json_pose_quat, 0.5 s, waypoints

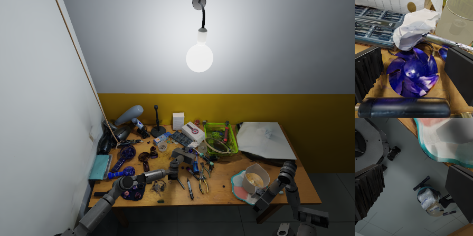R 281 -448 115, 0 1 -100, 66 -75 0, 72. L 660 -81 37, 72 -34 -61, -43 -90 1, 72. Camera -89 16 1133, 70 -1 -71, 1 -100 2
{"right": {"position": [0.281, -0.448, 0.115], "rotation": [0.003, -0.935, -0.354, -0.003], "gripper": 0.072}, "left": {"position": [0.660, -0.081, 0.037], "rotation": [0.100, 0.875, -0.196, 0.431], "gripper": 0.072}}

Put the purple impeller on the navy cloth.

{"left": {"position": [0.660, -0.079, 0.023]}}
